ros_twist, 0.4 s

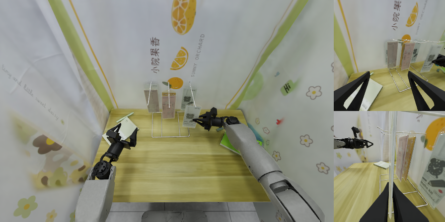R 611 -111 159, 16 99 0, 99 -16 0, 7. L 506 250 243, 95 -31 0, -31 -95 0, 89. Base. Head 0 53. Camera 161 60 828, 61 -1 -79, -1 -100 0

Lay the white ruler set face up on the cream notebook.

right_twist: {linear: {x: -0.070, y: -0.007, z: 0.037}, angular: {x: 0.00, y: -0.03, z: 0.00}}
right_gripper: {position: 0.005}
left_twist: {linear: {x: 0.000, y: 0.000, z: 0.000}, angular: {x: 0.00, y: 0.00, z: 0.00}}
left_gripper: {position: 0.089}
cmd_vel: {linear: {x: 0.000, y: 0.000}, angular: {z: 0.000}}
head: {pan: 0.00, tilt: 0.00}
